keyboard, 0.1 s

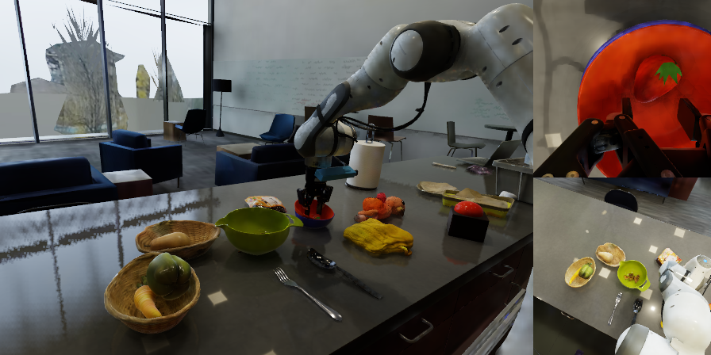R 185 405 1012, 1 100 -1, -87 1 -49, 48. Camera 446, 1 27 96, 100 -5 0

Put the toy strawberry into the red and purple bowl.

> r10 z6
